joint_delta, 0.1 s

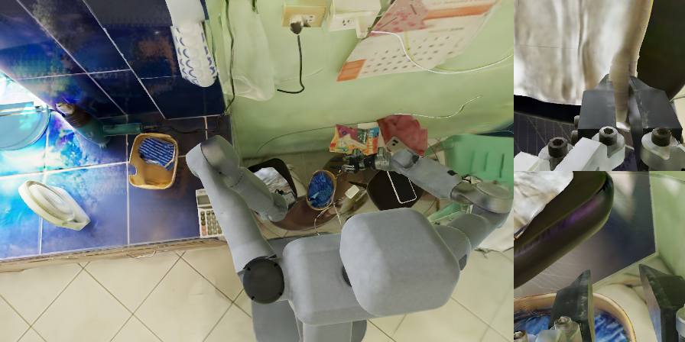R joints -27 33 -49 73 50 15 -40, 414 -156 170, 20 83 -53, 94 -32 -14, 29. L joints 152 73 -55 -115 -97 18 -39, 271 141 141, 19 -2 -98, -93 -34 -17, 9. Camera 63 222 1569, 25 -3 -97, -12 -99 0

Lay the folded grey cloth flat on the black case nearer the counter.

R500500500500500500500501 L550504515522517480480491
